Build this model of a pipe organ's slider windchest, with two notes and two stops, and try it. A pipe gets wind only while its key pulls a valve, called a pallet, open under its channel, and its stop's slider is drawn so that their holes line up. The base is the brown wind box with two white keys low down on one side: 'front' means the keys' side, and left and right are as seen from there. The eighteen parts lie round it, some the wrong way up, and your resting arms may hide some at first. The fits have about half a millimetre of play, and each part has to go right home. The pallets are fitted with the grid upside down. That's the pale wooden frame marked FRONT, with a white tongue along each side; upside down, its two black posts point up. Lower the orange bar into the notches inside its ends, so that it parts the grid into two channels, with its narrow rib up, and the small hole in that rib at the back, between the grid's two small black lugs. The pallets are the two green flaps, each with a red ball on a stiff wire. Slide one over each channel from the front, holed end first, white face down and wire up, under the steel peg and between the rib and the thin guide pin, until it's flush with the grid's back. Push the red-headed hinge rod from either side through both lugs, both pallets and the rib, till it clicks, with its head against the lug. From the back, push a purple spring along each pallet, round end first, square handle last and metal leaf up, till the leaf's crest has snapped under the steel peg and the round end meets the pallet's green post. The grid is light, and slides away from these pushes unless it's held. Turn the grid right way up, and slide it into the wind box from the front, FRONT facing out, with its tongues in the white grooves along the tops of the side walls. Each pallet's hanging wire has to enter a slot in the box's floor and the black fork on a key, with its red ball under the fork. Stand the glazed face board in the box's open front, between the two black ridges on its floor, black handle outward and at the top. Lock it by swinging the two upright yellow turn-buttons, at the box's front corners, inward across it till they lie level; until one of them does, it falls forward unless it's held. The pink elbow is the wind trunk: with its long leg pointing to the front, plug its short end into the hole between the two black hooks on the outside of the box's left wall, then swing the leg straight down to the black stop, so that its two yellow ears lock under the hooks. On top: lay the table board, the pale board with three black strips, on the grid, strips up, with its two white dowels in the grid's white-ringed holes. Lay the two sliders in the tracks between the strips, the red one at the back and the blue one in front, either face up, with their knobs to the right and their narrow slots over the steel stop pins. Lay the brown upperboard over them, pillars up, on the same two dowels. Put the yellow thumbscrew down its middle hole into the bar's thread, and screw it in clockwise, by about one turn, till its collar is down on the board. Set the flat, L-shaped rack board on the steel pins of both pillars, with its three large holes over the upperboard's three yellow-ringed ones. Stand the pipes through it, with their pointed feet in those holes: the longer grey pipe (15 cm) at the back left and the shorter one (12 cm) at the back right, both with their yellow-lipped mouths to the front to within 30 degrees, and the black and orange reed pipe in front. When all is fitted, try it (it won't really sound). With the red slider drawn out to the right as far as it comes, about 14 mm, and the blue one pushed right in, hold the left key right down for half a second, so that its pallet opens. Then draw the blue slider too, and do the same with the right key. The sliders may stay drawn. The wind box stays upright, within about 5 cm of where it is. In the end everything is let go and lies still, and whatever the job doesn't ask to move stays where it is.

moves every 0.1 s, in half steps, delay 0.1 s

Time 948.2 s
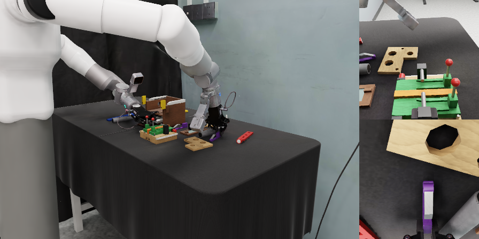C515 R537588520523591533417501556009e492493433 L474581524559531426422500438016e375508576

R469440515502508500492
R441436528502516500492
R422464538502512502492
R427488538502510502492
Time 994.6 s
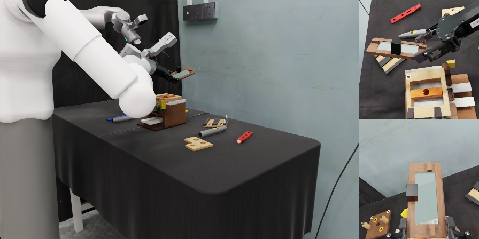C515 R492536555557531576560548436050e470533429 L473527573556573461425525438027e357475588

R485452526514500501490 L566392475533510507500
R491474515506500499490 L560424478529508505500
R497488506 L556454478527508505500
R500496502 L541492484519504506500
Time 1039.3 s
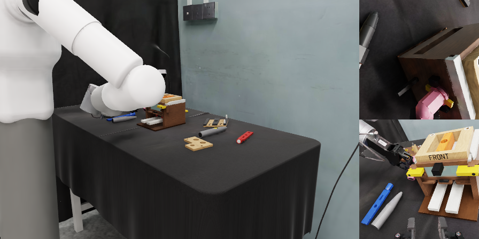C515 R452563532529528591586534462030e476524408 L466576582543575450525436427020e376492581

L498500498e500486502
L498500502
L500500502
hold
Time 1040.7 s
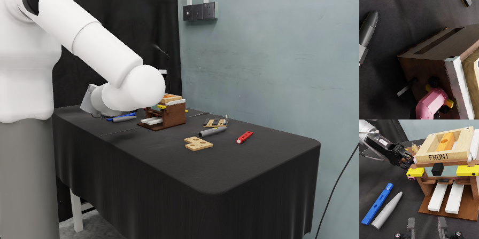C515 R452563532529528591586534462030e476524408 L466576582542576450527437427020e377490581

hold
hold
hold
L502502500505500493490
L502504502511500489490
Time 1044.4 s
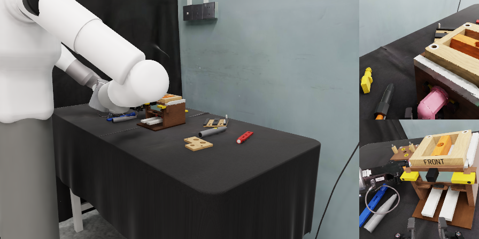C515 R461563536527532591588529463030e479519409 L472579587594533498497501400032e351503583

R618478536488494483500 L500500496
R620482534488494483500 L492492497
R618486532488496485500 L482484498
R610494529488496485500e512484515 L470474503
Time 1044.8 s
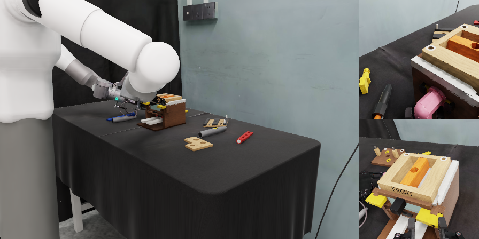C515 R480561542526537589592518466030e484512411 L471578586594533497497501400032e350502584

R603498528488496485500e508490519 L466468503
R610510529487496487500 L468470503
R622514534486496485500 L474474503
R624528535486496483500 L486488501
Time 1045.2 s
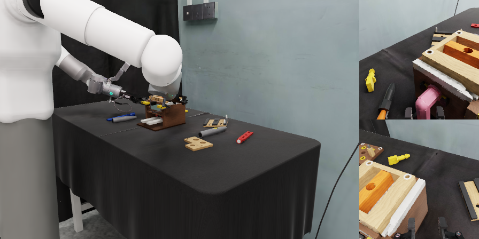C515 R501563548525543586595505469030e486509416 L465572586594533497497501400032e343498585

R616540536486494483500 L494496503
R588548533487496487500
R566548533491498491500
R535540529493496495500
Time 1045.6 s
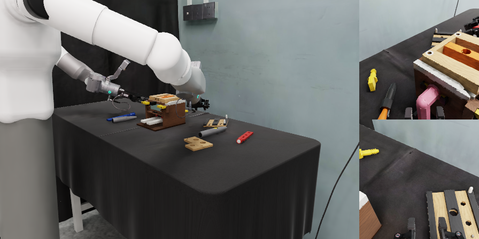C515 R523573556526549583596493474030e487509429 L464571586594533497497501400032e341497585

R522532520
R511514513e492514519
R502506504
hold
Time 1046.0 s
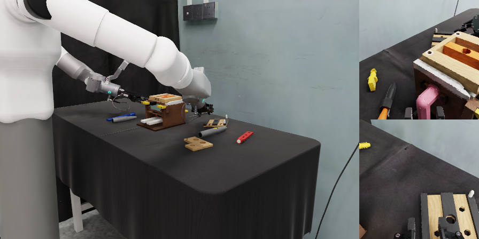C515 R525577559526550583596491475030e485511435 L464571586594533497497501400032e341497585

hold
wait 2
R505512508
R508524517
R506530523
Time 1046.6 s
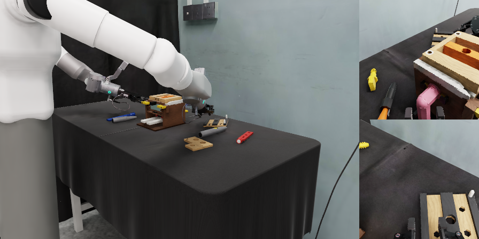C515 R526578560526550583596491475030e485512437 L464571586594533497497501400032e341497585

R504530522
R504524516
R503520512
R505516510
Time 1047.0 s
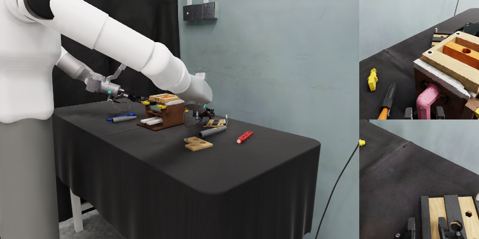C515 R527583563526550583596491475030e482515443 L464571586594533497497501400032e341497585

R503514510
R503510506
R501510506
R503512506
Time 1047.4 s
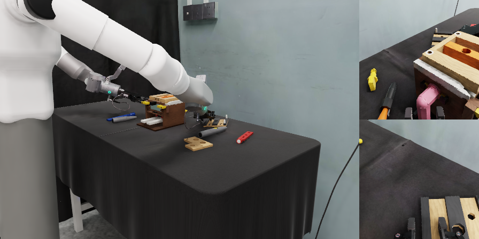C515 R528585565526550583596491475030e480516448 L464571586594533497497501400032e341497585

R501514508
R500510504500500498470
R498504502500500498470
R500502500498500498482
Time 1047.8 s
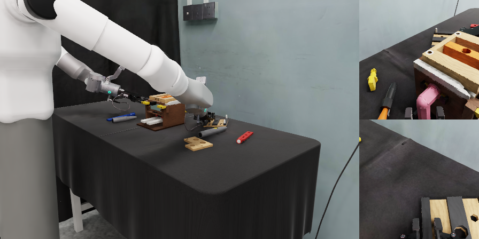C515 R528587566527550583596491475011e478516450 L464571586594533497497501400032e341497585

R500500500500500500490
R500500500500500500490
R500500500500500500490
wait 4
R500478500
R500456500
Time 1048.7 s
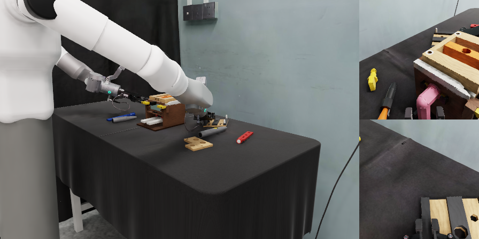C515 R528587566526550582596491475012e479516449 L464571586594533497497501400032e341497585

R488414501502488500490
R476388500502476502490
R452374499502466502490
R429376497502460502490
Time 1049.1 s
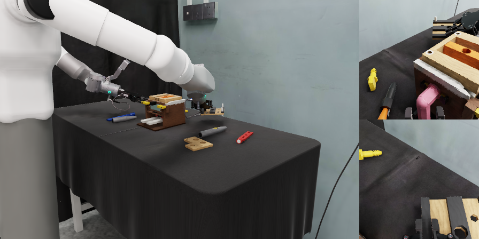C515 R523571566515551585599492487012e485509442 L464571586594533497497501400032e341497585

R409394497502454502490
R405410496500454502490
R391430493498450504490
R381436494500446504490e505480506
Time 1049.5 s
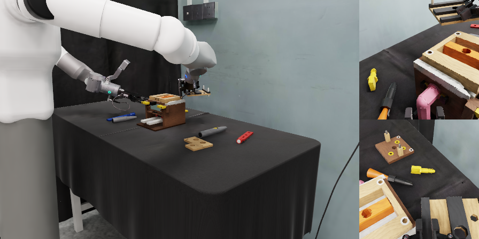C515 R502552565485551584598496520012e490499436 L464571586594533497497501400032e341497585

R385458494500446504490e498492520
R389472497502448504490
R419504498500458502490
R444526500500466502490
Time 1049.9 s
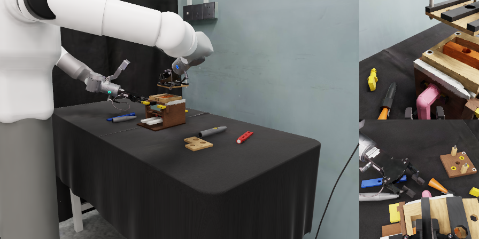C515 R477546563450550570581499559012e489497441 L464571586594533497497501400032e341497585

R472536501500478502490
R488538501498488502490
R500524500
R500508500
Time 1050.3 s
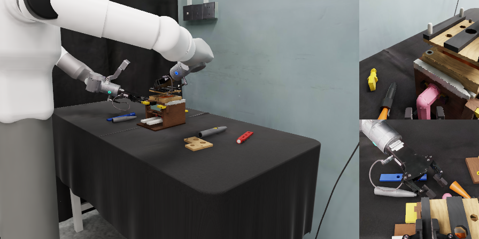C515 R473552563442550564574501567012e487499447 L464571586594533497497501400032e341497585

hold
hold
R502502502
R504504502
R502508502
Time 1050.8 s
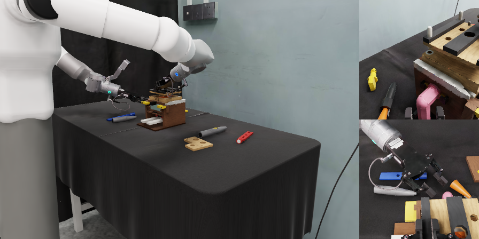C515 R474553563442550564574500567012e487499448 L464571586594533497497501400032e341497585

R500510500
R498510500
R498510500
R498508500
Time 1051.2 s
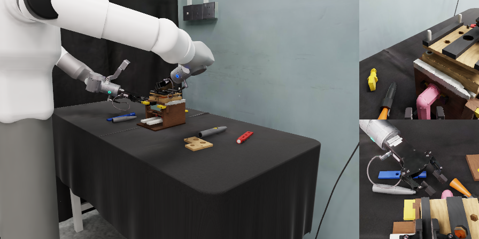C515 R474554563442550564574500567012e487500449 L464571586594533497497501400032e341497585

R500508500
R500510500
R500514500
R500512500
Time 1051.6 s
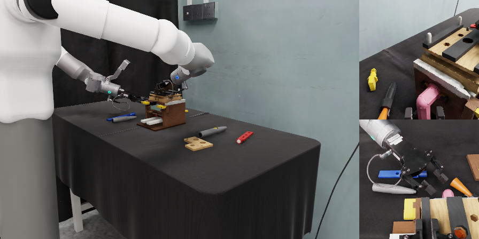C515 R474556563441549564574500567012e486501449 L464571586594533497497501400032e341497585

R500500500
R500500500
hold
hold
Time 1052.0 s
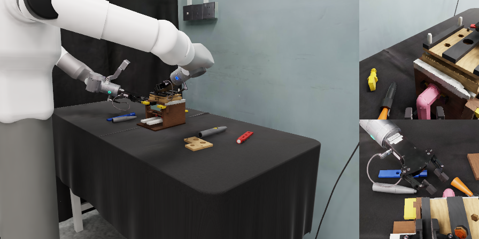C515 R473556563442550564574501567012e486501449 L464571586594533497497501400032e341497585

hold
R500502500
R500504500
R502504500
R504504500
R504502500
R502502498
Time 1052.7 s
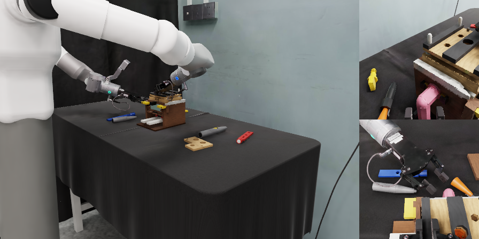C515 R474556563441550564574500567012e486501449 L464571586594533497497501400032e341497585

R500502498
hold
R498502500
hold
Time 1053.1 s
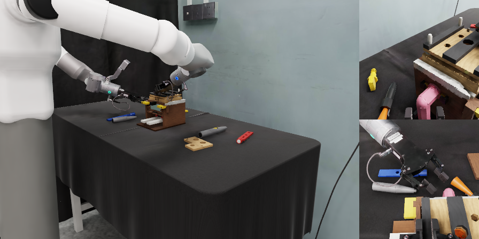C515 R473556563442550564574500567012e486501449 L464571586594533497497501400032e341497585

R498502502
R498502504
R500500504
R502500504
R502500502
R504500500
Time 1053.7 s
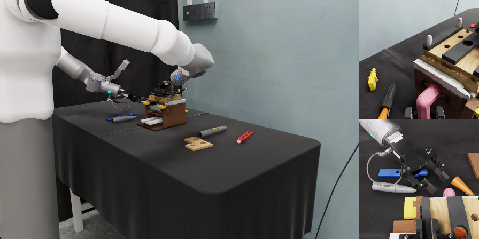C515 R473556563442550564574501567012e486501449 L464571586594533497497501400032e341497585

R502500500
R500500500
hold
hold
hold
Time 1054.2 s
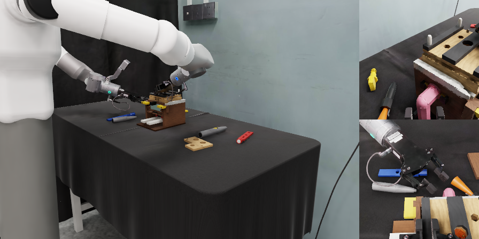C515 R473557563442550564574500567012e486501449 L464571586594533497497501400032e341497585

hold
R500502500500500502490
R500504500498498502490
hold
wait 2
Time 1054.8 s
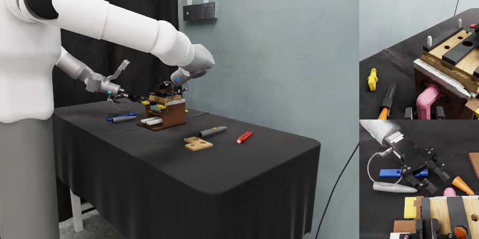C515 R474557563441550563574501568012e486501450 L464571586594533497497501400032e341497585

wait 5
R500502500500500500514
R500500500502500500510
R507488493502500500507
R514474484
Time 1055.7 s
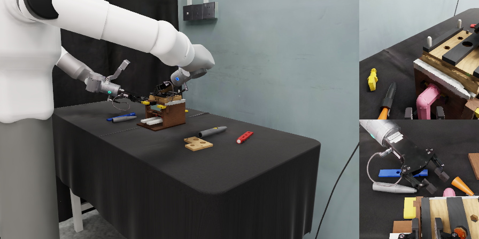C515 R474557563441550564574501568021e486501449 L464571586594533497497501400032e341497585

R527452473500500500518
R533436468500502500518
R558448458496518498512
R575466448490532497500
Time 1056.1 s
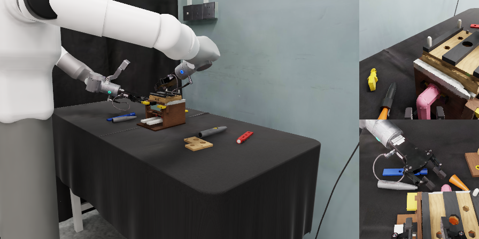C515 R481548556444551565577503564038e489497440 L464571586594533497497501400032e341497585

R592502436486540497500
R600522435484544498500
R604540433482544498500
R600542433484542498500
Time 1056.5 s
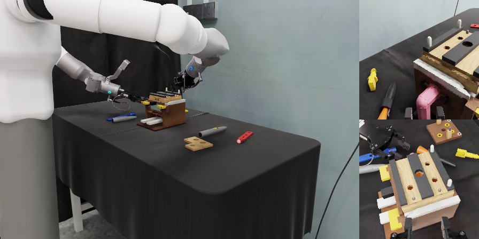C515 R499550545464560572591507540038e492494427 L464571586594533497497501400032e341497585

R601544431484542498500
R601542429484542498500
R601538429484544498500e492514461
R601534429484542498500e493516467
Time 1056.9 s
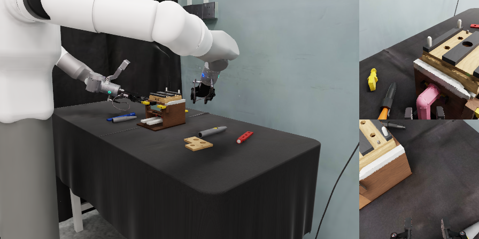C515 R523561529492571570600507504038e491494417 L464571586594533497497501400032e341497585

R601530431484542498500
R605530429484544498500
R598530436486542497500
R592532440486542497500
